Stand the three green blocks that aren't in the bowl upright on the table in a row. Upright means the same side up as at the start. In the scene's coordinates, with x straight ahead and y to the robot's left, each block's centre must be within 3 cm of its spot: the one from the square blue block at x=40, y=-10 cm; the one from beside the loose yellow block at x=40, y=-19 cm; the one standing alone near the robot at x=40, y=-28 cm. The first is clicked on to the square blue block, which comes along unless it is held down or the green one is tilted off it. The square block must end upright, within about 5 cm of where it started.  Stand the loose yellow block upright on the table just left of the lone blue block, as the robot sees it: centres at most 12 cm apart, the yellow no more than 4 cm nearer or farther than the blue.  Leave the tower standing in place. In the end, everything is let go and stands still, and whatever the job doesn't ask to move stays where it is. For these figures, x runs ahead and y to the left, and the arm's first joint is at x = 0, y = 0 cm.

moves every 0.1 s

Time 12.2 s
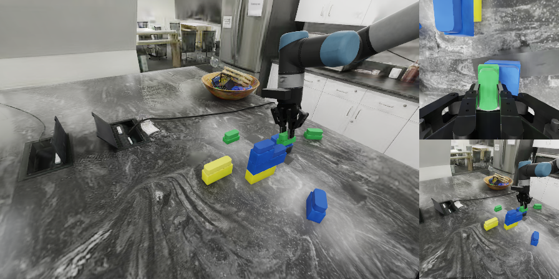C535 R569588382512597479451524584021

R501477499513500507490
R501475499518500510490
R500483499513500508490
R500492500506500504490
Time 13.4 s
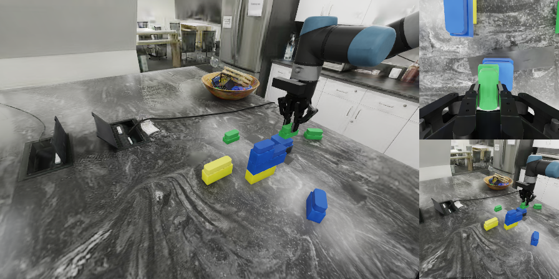C535 R569581382503600496450505587021

R521495487501513500490
R537498478502523500490
R544503473503527501490
R538523477503530501490
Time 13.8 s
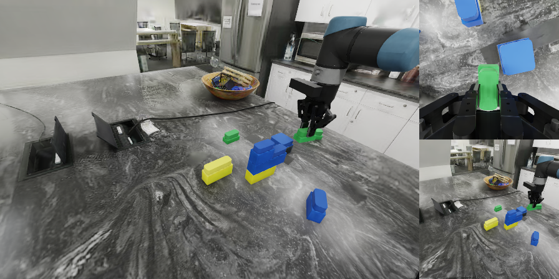C535 R582582374501600498476503597021

R525539485502528501490
R511546493501523500490
R507541496501519500490
R502532499501510500490
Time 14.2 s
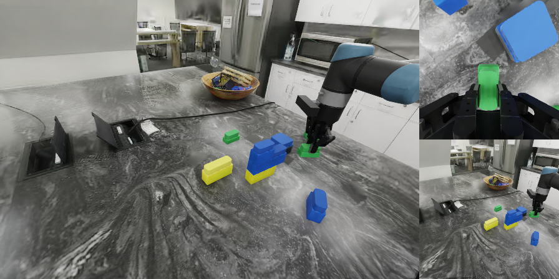C535 R586596371500600500504500600021

R502526499500504500490
R501516499
R501511498
R501505499
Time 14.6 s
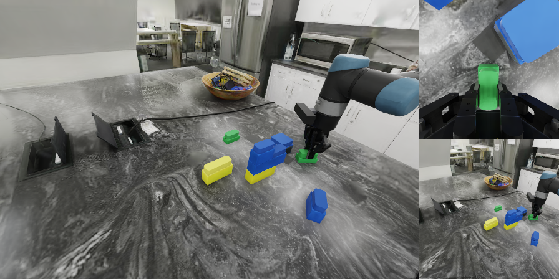C535 R586601372500600500505500600021

R501504499
R501502499
R500502499
R500502499
R500502499
hold
